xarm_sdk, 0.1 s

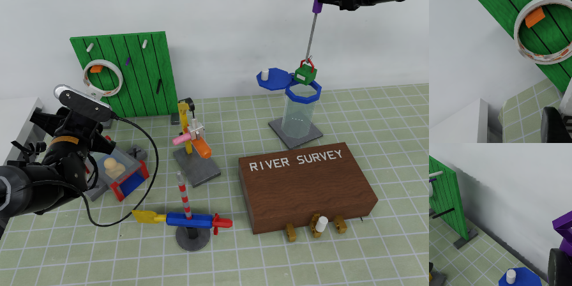R 555 -152 355, 63 66 -41, 73 -69 0, 16. L 466 311 181, 94 19 -29, -4 -77 -64, 28. Camera 18 34 588, 66 3 -75, -1 -100 -5
right.set_servo_cartesian([554.5, -151.6, 354.9, -179.8, -66.0, 46.5])
right.set_gripper_position(132)
left.set_servo_cartesian([465.6, 311.1, 181.4, -114.0, -45.3, -61.0])
left.set_gripper_position(236)

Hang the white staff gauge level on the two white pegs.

right.set_servo_cartesian([554.5, -151.4, 354.8, -179.7, -66.0, 46.4])
right.set_gripper_position(0)
left.set_servo_cartesian([488.8, 302.9, 193.0, -107.3, -33.8, -64.3])
left.set_gripper_position(0)
